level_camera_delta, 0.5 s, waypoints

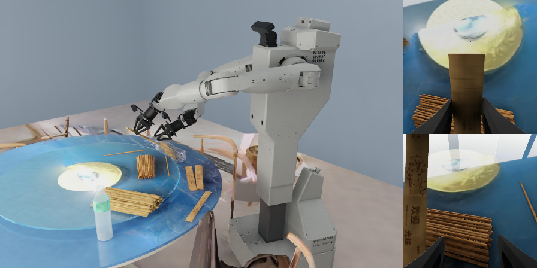R -239 717 1916, -85 40 -35, -38 -1 92, 54. L -333 645 1807, -63 73 -25, -38 -1 92, 30. Base. Camera 891, 0 34 94, 100 0 0

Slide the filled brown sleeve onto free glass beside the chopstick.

R526501470498498502501 L500500500500500500470
